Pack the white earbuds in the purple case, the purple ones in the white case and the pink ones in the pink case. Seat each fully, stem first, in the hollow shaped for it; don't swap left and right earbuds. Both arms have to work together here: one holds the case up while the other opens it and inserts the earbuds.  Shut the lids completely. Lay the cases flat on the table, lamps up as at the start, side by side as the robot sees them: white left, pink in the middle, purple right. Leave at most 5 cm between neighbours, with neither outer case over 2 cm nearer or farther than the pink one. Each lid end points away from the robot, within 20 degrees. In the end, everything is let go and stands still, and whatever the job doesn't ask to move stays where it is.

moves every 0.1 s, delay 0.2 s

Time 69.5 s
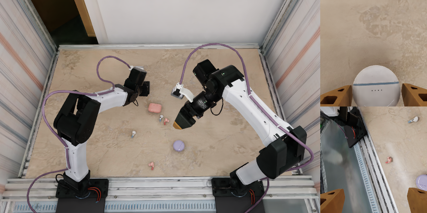C561 R515681336433568470529562573064 L476729407507573568600496494049

L499514498494497501490
L497515495494498502490
L495518491493498502490
L495516491493498502490
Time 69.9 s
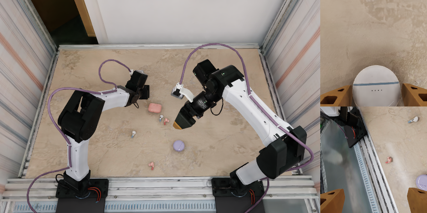C561 R515681336433568470529562573064 L475734406505576565600496497049

L495515491493498502490
L495515491493498503490
L495515491493499503490
L495515491493499503490
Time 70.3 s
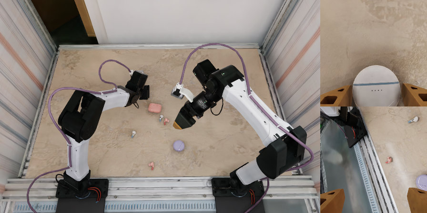C561 R515681336433568470529562573064 L475735406505576564600496497049

L495515491493499503490
L495514492494499502490
L497509494495499502490
L498503497
hold
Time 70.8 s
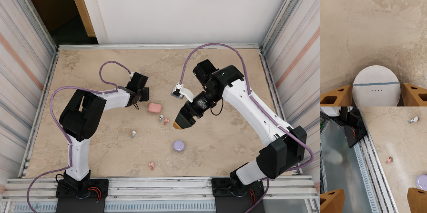C561 R515681336433568470529562573064 L474738404503579561600498498049

hold
L500499501500500500514
L500499501500500500511
L501499501500500500509
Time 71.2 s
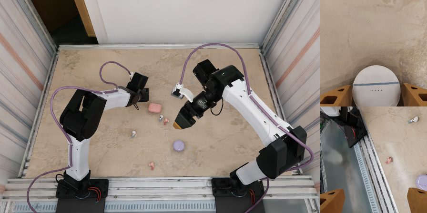C561 R515681336433568470529562573064 L474739403502580560600498499049

L501498502
L502498503
L501498502
hold
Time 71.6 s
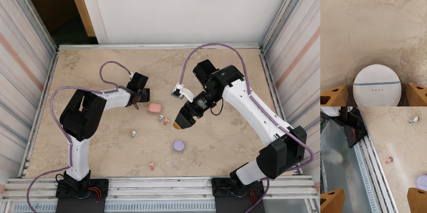C561 R515681336433568470529562573064 L474739403502581559600499499059

L501499501
hold
L501499501
L501499501
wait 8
R504498502497506502500 L502476504505500497500
R507496504494513504500 L503453507509501496500
R514499507485524507500 L503439506510502495500
R517505508477532508500 L503426504512503494500
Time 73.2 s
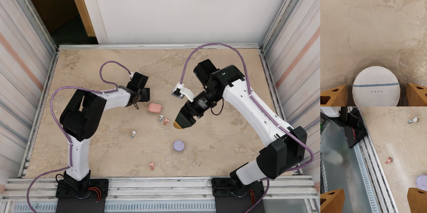C561 R515680336432567471531562572064 L474738403502580559600499499059

R519509510470536511506 L512439485505519498500
R518509512467537513506 L521462464497535504500
R515507510469532514505 L529485445492550509500
R511504508473527514500 L534502432489559511500
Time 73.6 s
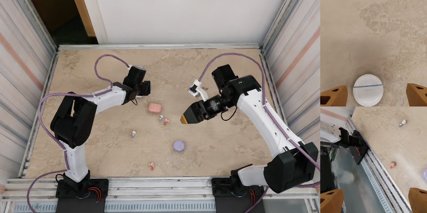C561 R523681339419557484545577545067 L477722404511574566599493492059

R507502505479519512500 L537510423490565510500
R505502504483515510500 L541509419492569507500
R502504504487509507500 L541512415493570502500
R499507503489505504500 L541515414493570498500
